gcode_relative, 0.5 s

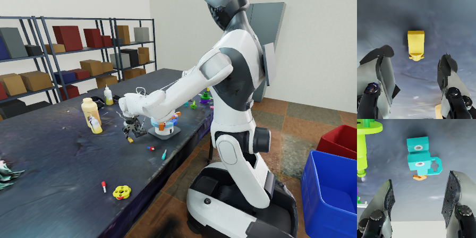R 448 -321 90, 24 -30 -92, 87 49 6, 54. L 487 328 49, 19 -6 -98, 31 95 0, 45. Camera -279 985 684, 46 -75 -47, -85 -53 0

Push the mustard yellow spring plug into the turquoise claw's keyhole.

T1 G91 G1 X5.2 Y-8.8 Z-10.6 A-2.8 B1.7 C2.1 S54.1
T2 G91 G1 X0.0 Y0.0 Z0.0 A0.0 B0.0 C0.0 S45.3
